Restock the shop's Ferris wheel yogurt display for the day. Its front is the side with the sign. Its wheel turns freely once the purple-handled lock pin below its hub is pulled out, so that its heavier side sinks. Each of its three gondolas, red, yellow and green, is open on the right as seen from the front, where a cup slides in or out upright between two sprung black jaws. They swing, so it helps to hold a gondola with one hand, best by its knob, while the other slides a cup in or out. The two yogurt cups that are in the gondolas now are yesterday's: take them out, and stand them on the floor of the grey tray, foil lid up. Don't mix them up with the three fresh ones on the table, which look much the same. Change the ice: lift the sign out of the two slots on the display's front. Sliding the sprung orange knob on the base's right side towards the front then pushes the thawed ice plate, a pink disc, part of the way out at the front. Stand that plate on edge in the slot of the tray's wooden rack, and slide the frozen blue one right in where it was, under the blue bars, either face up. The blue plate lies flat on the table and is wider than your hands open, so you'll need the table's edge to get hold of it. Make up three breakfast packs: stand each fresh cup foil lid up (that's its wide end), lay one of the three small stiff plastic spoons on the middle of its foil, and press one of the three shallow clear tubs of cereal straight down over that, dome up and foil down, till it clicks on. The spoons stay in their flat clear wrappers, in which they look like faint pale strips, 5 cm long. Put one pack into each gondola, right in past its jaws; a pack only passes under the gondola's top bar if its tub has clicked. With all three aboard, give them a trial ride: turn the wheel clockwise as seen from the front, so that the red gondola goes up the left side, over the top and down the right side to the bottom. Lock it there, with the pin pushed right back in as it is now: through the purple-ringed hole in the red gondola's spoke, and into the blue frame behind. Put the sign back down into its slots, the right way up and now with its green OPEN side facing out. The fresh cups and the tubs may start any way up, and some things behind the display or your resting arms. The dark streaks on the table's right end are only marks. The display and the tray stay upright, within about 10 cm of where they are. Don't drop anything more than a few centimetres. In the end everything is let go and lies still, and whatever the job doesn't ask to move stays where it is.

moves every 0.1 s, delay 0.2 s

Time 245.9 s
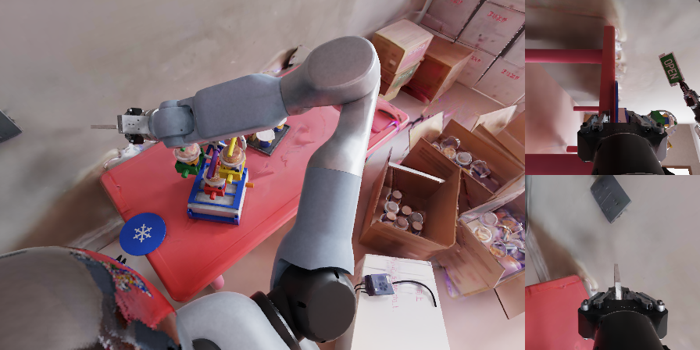C556 R397649387426549545502434575011e536576346 L388722314533501595499400502031e368664176

L509499529
L509498528
L502499514501499501469
L497501503500499501469
L498501500500500500480
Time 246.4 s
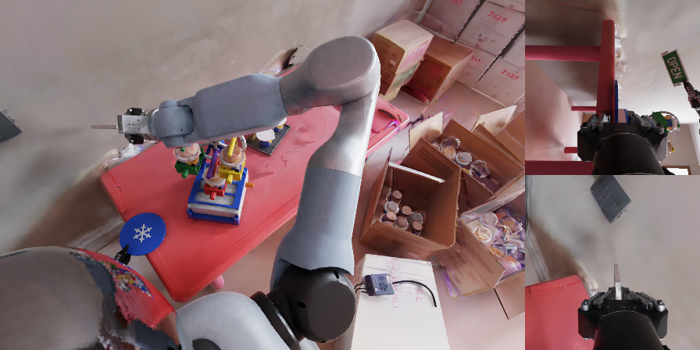C556 R397649387426549545502434575011e536576346 L391721323533500594499400501026e369667180

L499501500500500500495
L499500500500500500495
L500499501500500500495
L500482501
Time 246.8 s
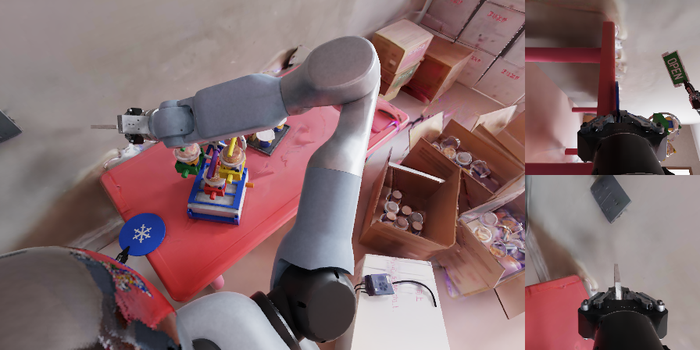C556 R397649387426549545502434575011e536576346 L391722323533501595499400501006e368667180

L500465501
L500446501
L502438502
L503459501
L504482501
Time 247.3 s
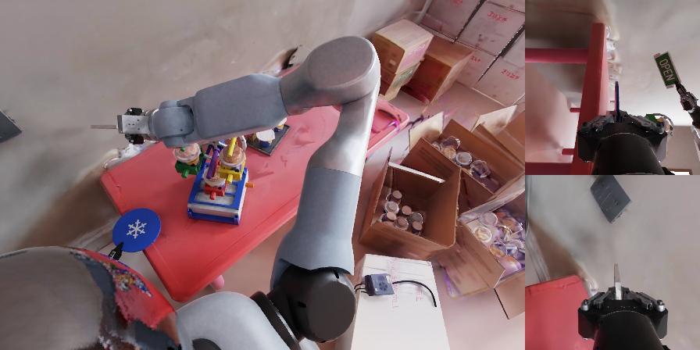C556 R397649387426549545502434575011e536576346 L390709323532502595499400503006e366661176

L502499500
hold
hold
L534503503500507499495e502509508
